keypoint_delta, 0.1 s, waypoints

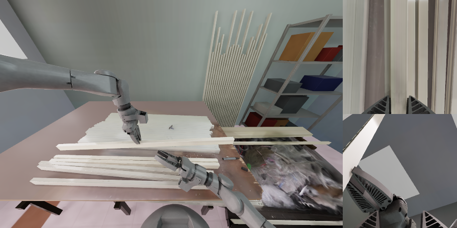R -63 434 294, -90 -31 29, -10 -50 -86, 46. L -205 463 411, 8 100 0, -2 0 -100, 18. Base. Camera 652, 0 54 84, 100 0 0

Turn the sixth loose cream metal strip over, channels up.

R491498505498495493498505487 L508485500494500518494500482 B500500500
